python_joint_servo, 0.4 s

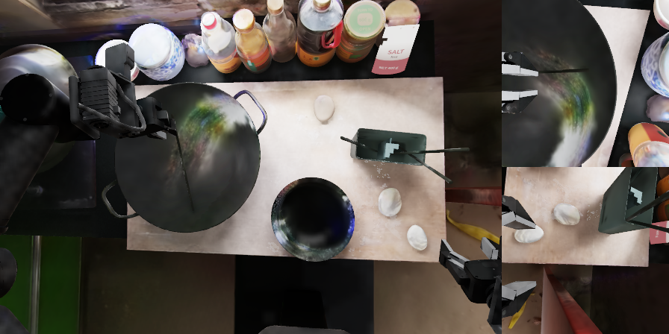R joints 71 -31 -30 -155 -57 55 -21, 162 -311 143, 46 4 -88, 9 -100 0, 68. L joints -55 60 -69 -83 158 58 72, 394 302 165, -10 -14 -98, 21 -97 11, 19. Camera 280 12 871, 5 14 -99, 1 -99 -14
right.servo_j([1.240, -0.546, -0.530, -2.699, -1.000, 0.959, -0.360])
right.gripper.move(0.068)
left.servo_j([-0.968, 1.045, -1.201, -1.452, 2.753, 1.006, 1.261])
left.gripper.move(0.019)

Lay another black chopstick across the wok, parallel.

left.servo_j([-0.910, 1.169, -1.125, -1.785, 2.592, 0.914, 1.106])
left.gripper.move(0.020)
